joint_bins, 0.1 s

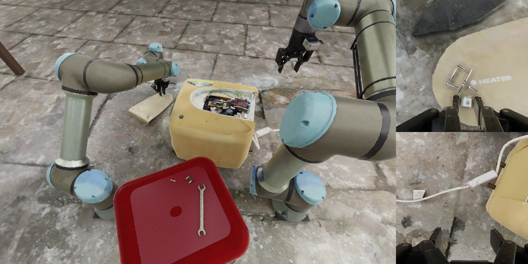R joints 76 -97 86 -79 -90 -23, 451 -377 399, -1 0 -100, -17 99 0, 70. L joints 68 -48 74 -112 -90 -66, 715 261 40, -7 3 -100, -71 70 7, 24. Camera -271 1 888, 61 1 -79, 1 -100 -1

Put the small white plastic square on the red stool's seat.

128 128 128 128 128 128 204 128 128 128 128 128 128 62
